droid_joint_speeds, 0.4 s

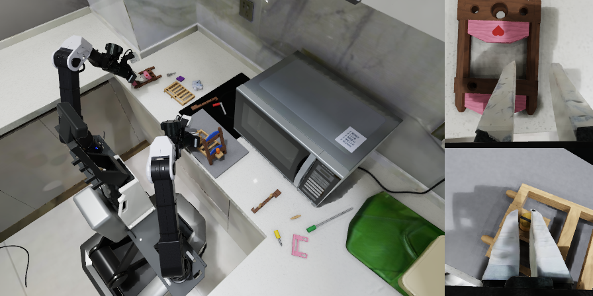R joints 53 139 -73 -24 -29 12, 389 52 39, 79 22 -57, 38 -91 16, 14. L joints 33 128 -63 -6 -26 31, 396 518 50, 64 -8 -76, -12 -99 0, 30. Camera 37 -514 989, 35 39 -85, 74 -67 0

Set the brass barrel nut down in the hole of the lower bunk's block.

[0.01, -0.01, 0.01, -0.02, 0.00, 0.00, 0.74, -0.04, 0.18, 0.05, -0.25, 0.01, -0.04, 0.70]
